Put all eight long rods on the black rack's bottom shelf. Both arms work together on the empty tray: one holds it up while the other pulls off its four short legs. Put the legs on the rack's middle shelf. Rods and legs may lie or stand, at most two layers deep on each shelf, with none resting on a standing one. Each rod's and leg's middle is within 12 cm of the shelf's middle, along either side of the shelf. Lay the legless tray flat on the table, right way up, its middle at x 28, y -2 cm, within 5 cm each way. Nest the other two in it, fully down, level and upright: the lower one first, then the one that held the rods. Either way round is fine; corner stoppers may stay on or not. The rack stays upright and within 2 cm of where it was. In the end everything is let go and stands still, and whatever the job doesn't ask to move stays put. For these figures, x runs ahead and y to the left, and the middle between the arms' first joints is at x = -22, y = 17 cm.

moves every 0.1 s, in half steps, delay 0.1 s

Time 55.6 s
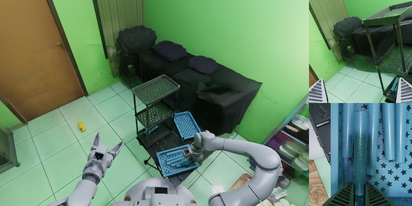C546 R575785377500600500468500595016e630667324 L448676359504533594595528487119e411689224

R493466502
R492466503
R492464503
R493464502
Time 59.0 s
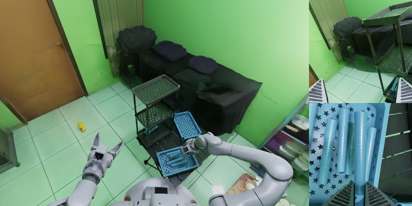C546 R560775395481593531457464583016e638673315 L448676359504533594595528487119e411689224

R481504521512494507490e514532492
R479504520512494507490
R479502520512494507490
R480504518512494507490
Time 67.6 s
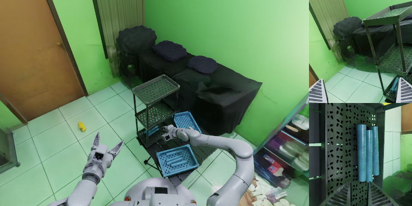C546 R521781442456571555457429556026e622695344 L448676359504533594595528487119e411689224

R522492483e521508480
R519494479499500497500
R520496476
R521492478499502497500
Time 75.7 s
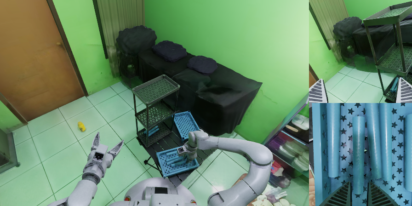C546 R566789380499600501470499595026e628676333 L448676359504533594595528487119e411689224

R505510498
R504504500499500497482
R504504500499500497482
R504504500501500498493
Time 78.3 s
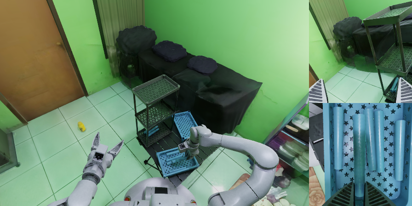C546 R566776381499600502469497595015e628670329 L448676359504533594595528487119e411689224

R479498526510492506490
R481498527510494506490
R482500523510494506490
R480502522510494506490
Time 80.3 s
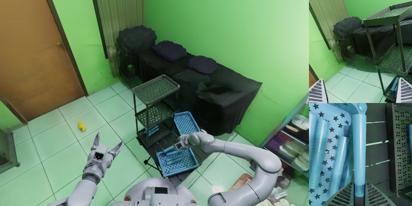C546 R547775406475590537454456577015e635681326 L448676359504533594595528487119e411689224

R484506518509494506490
R484506518509494506490
R483506521509494504490
R483508521509496504490e502526505
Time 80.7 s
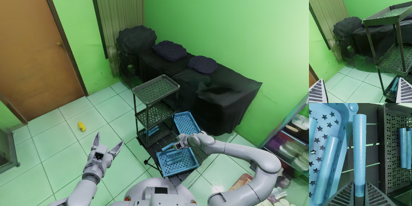C546 R543775411470585543453448571015e636684326 L448676359504533594595528487119e411689224

R484506524509496506490e504528506
R485508522507496505490
R485504522507494505490
R482504523507496503490
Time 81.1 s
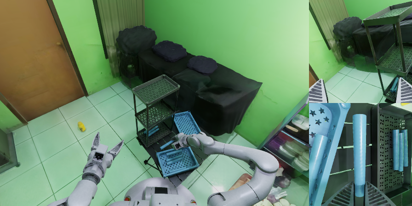C546 R540776416465582546452442566015e636687327 L448676359504533594595528487119e411689224

R482506525506496502490
R483508526506498502490
R484506524506498502490e494518515
R482508523
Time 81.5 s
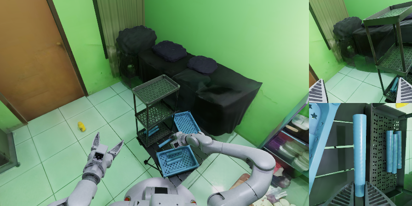C546 R537776420463579549452439563015e634688329 L448676359504533594595528487119e411689224

R487514523
R484514524
R484512524
R483512521
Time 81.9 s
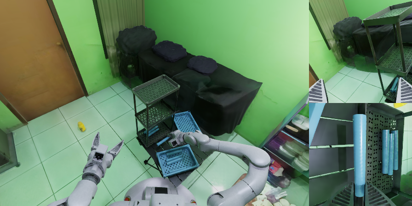C546 R534778425463579549452438562015e631690334 L448676359504533594595528487119e411689224

R481512521
R480512522e485518522
R480512522e486520520
R484518519
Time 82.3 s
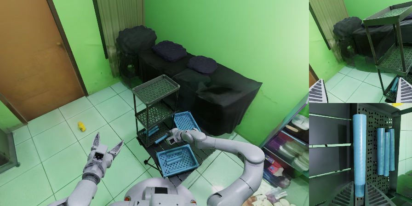C546 R530779430463578549452438562015e628691338 L448676359504533594595528487119e411689224

R484516519
R481514521
R482512519
R479510520
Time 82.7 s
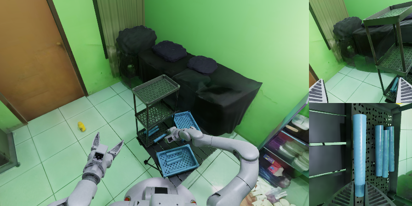C546 R528781434463579549452438562015e625693342 L448676359504533594595528487119e411689224

R479510520
R479512522
R479512522
R479512522
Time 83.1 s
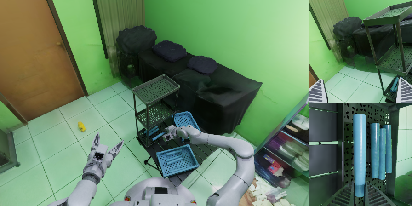C546 R524783439463579549452438562015e620695346 L448676359504533594595528487119e411689224

R479512520e483524515
R479512520e483524515
R484518518
R485516516
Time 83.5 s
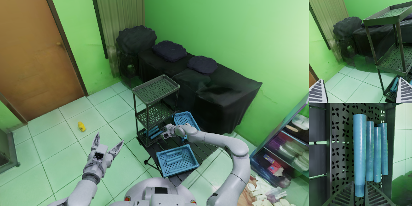C546 R521785444463579549452438563015e617697349 L448676359504533594595528487119e411689224

R484514513
R487512510
R490512509
R491514507
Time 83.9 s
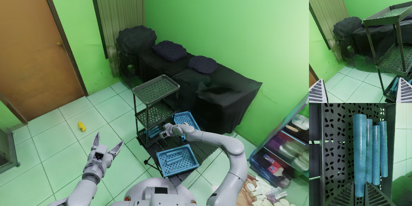C546 R519787446463579549452439563015e614699351 L448676359504533594595528487119e411689224

R491514507
R491512507
R493510508
R493510508
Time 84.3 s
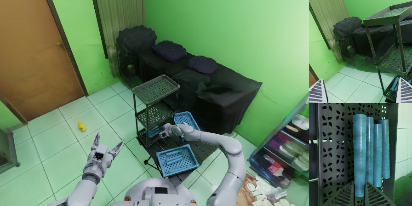C546 R518789447463579549452439563015e612700352 L448676359504533594595528487119e411689224

R494508504
R495504502502498501514
R497500501502498501513
R498500499500500500511
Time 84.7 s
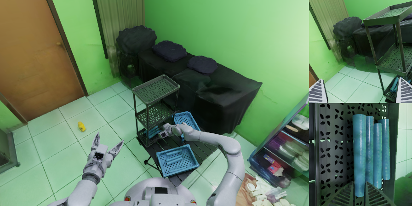C546 R517790448463579549452438562025e612701352 L448676359504533594595528487119e411689224

hold
R503490499
R503478497
R505468498e511498494
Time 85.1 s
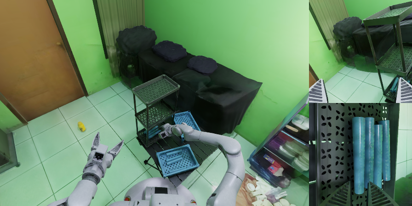C546 R517789447463579549451439562026e612701352 L448676359504533594595528487119e411689224

R504476501e510504495
R507494503
R506504500
hold
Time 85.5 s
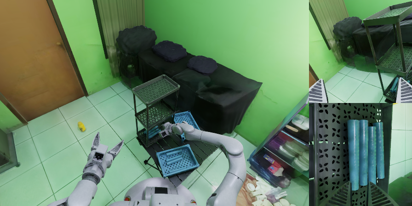C546 R517786447462579549452438562026e613701351 L448676359504533594595528487119e411689224

hold
hold
hold
hold
hold
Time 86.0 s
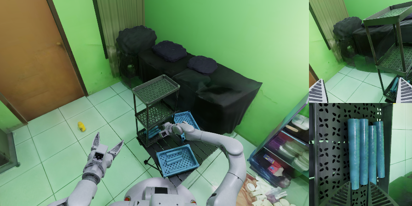C546 R518786447463579549452438562026e614701351 L448676359504533594595528487119e411689224

hold
R506494491
R514490482
R518484481
R522484483
R522484483
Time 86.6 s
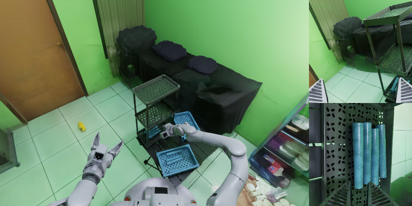C546 R520784443462579549452438562026e617700349 L448676359504533594595528487119e411689224

R522484483
R522484483
R519486484
R520486482e522502483
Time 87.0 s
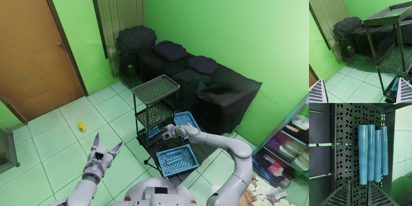C546 R523782440462579549452438562026e620698346 L448676359504533594595528487119e411689224

R523486481e523502481
R521488480498500499500
R521488480
R519486479498502499500
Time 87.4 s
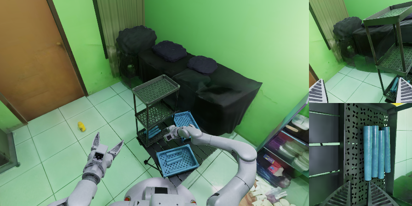C546 R527779435463579548452439563026e625698342 L448676359504533594595528487119e411689224

R516488481
R521492480496502499500
R521494478494502498500
R520492478493504497500
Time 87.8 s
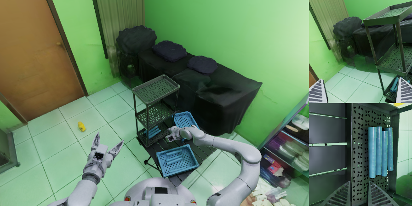C546 R530777431464581547451441564026e627696340 L448676359504533594595528487119e411689224

R520496478493504495500
R521496478491504494500e504500495
R522498476491506494500e504502495
R519500479491506496500
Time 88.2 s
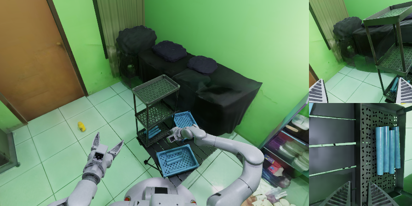C546 R534776426469584543452446569026e628695339 L448676359504533594595528487119e411689224

R518502477491504496500
R519496479491504496500
R521494480491506494500
R519496479491506494500
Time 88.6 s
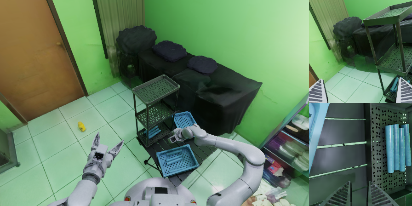C546 R539777422473588538452453574026e628694338 L448676359504533594595528487119e411689224

R518496477491504494500
R518496477491504494500
R517496479491504494500
R517498479491504494500
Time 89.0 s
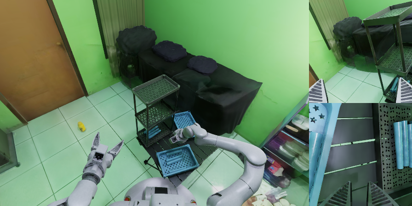C546 R542777417477591533453460578026e628692338 L448676359504533594595528487119e411689224

R518498477491504496500e499502502
R520500478489506496500e499502502
R520502478490506494500
R518502477490506494500
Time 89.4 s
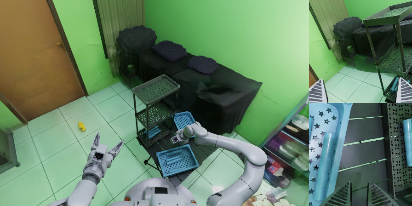C546 R546777413481594528454466582026e628692338 L448676359504533594595528487119e411689224

R518498477491504494500
R516496481493504497500
R519498479491504496500
R521500478490506494500
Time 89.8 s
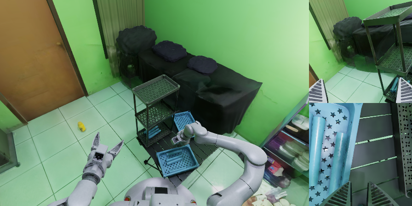C546 R549777407486597522455474586026e627690339 L448676359504533594595528487119e411689224

R521498478490506494500
R520498478490506494500
R520500478491506494500e494470498
R519500479491504494500e494466498
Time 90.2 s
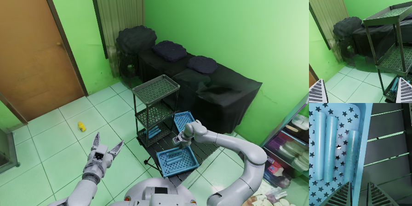C546 R553778403490598516458482589026e627689339 L448676359504533594595528487119e411689224

R515490489495502496500
R508492490
R507498488494502498500
R510500485493504497500e492474499
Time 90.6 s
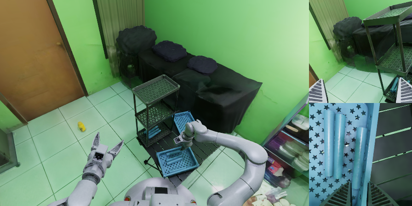C546 R556777400493599512459487590026e626684338 L448676359504533594595528487119e411689224

R512500485493504495500e492468499
R509490495
R507494492496500499500
R507498488494502498500
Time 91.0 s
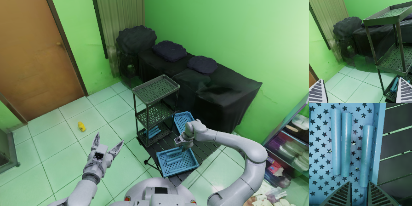C546 R558777398496600509461490592026e625681338 L448676359504533594595528487119e411689224

R506498490e492472499
R507500492496502499500e491468496
R504490501
R503494499499500497500
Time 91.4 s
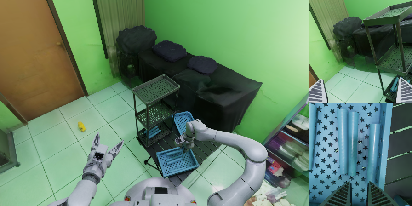C546 R560778395497600505462494592026e624678338 L448676359504533594595528487119e411689224

R502498494
R505498493496502499500
R507498492e491474496
R507500494496502499500e489470496
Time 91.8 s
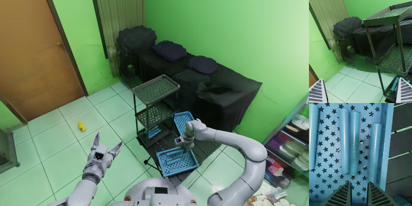C546 R561778393498600503463497593026e623676338 L448676359504533594595528487119e411689224

R502490501
R503494499
R504498495498500499500
R503500493496502499500e490480498
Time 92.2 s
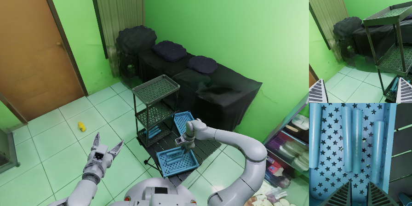C546 R562777393499600502463497593026e622673337 L448676359504533594595528487119e411689224

R503500493e487476499
R502494501
R501494503
hold
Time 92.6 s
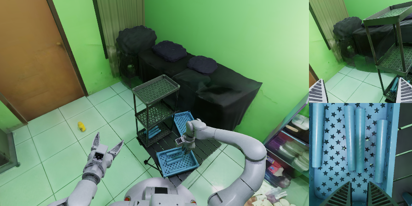C546 R562777392500600501464499593026e622671337 L448676359504533594595528487119e411689224

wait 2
R498510499
R498524499
R499532497498500499500
R502536494
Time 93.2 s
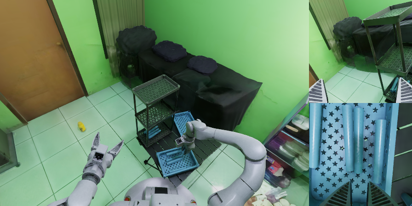C546 R562780392499600501464498593026e622672337 L448676359504533594595528487119e411689224

R503536497
R504536500
R504536500
R504532500
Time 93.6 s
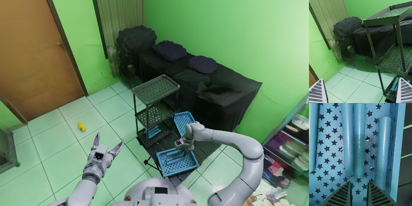C546 R562786392499600501464499593026e621674339 L448676359504533594595528487119e411689224

R504526500
R504524500
R493516495
R482508491
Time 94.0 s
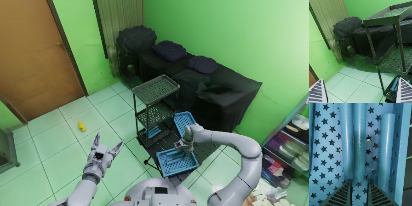C546 R562790392500600501464499593026e620676340 L448676359504533594595528487119e411689224

R473504487
R471504486
R480504490
R493502495
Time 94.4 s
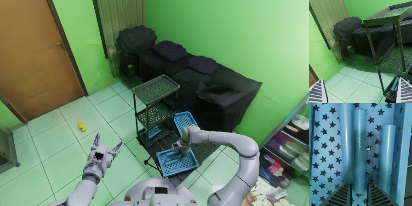C546 R557790390500600501464499593026e618675342 L448676359504533594595528487119e411689224

R498502499
R498502499500502500483
R498502499500502500483
R498500499500500500492
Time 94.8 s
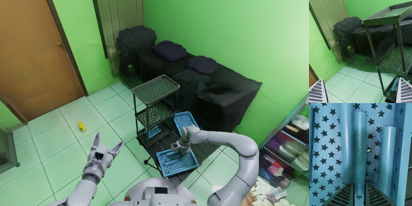C546 R557790390500600501465499593016e618675342 L448676359504533594595528487119e411689224

R496500499498500499494
R496490499498500499494
R496478499500500500494
R497472501
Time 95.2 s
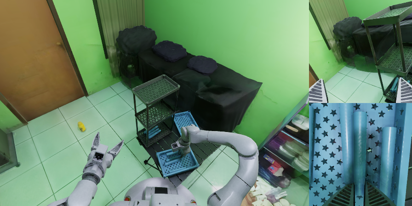C546 R557789390500600500464500593016e618675342 L448676359504533594595528487119e411689224

R497468501
R497468501
R496466500
R496466500
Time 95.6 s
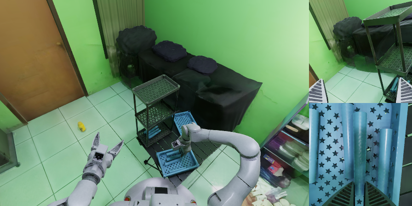C546 R557784390501600500465500594016e618672341 L448676359504533594595528487119e411689224

R496464500
R495464502
R497464503
R497476503
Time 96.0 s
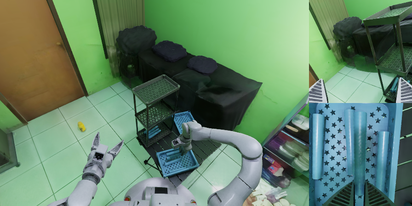C546 R557778390501600500464500593016e618670340 L448676359504533594595528487119e411689224

R497486503
R496494500
R496496500
R496496500
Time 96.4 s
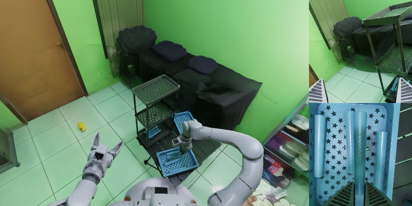C546 R557776390501600500465500593016e618669339 L448676359504533594595528487119e411689224

R496496500
R497496501
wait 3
R491498512507496505490
R485500522514492508490
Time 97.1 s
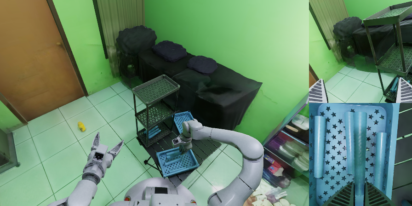C546 R556776391499600502464498593016e619669338 L448676359504533594595528487119e411689224

R485500526518490509490
R486500525518490509490
R488502525515490510490
R488502525515490510490
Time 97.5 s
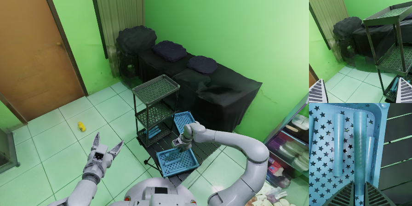C546 R553776395493599513459485590016e623670335 L448676359504533594595528487119e411689224

R486502525518490509490
R487502523518490509490
R487502523516490508490
R487502523516492508490
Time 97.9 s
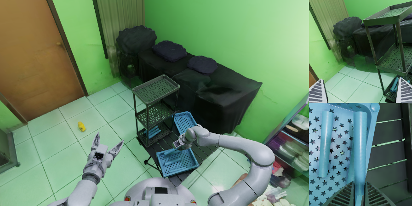C546 R550776401485596524454472584015e628674332 L448676359504533594595528487119e411689224

R484502524515490510490
R485502522515490510490e527534481
R485504522514492508490e522534487
R484508519512494507490
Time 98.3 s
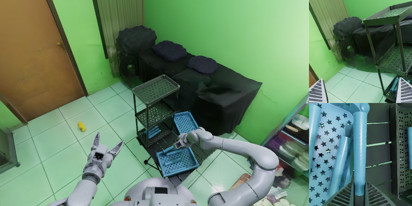C546 R547775407476591534450458576015e632678328 L448676359504533594595528487119e411689224

R483508521512492509490
R484510519512492509490
R486512518510494506490
R484512518507496505490
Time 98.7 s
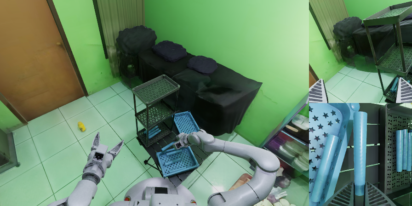C546 R544775412470586541450449570015e634682327 L448676359504533594595528487119e411689224

R484514518503496503490
R486514520504496501490
R483512521
R481512521e489514523
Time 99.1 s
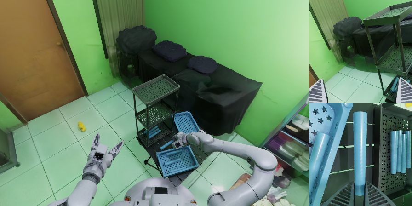C546 R541776416467584543449446567015e634684328 L448676359504533594595528487119e411689224

R480514522e486516525
R487522521500500500490
R488518519
R486514520
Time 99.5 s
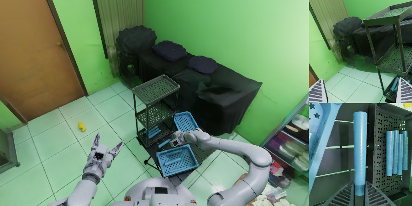C546 R537778421466584544449445566015e631686333 L448676359504533594595528487119e411689224

R485514522
R483516521
R479516520
R479516520
